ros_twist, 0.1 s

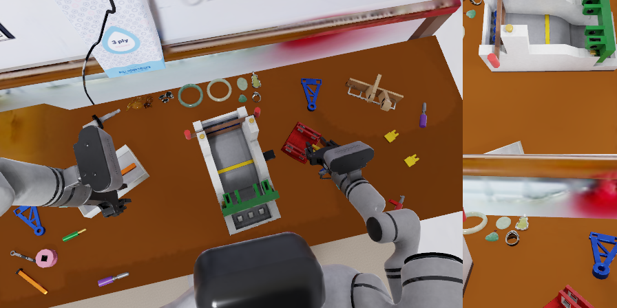R 325 -271 61, 74 8 -67, 10 -100 -1, 37. L 267 196 266, 3 -26 -97, -99 -10 0, 27. Camera 118 7 975, 25 -6 -97, -22 -97 0

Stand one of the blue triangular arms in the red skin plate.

right_twist: {linear: {x: 0.010, y: -0.058, z: 0.005}, angular: {x: 0.34, y: -0.42, z: -0.35}}
right_gripper: {position: 0.037}
left_twist: {linear: {x: 0.000, y: 0.000, z: 0.000}, angular: {x: 0.00, y: 0.00, z: 0.00}}
left_gripper: {position: 0.026}
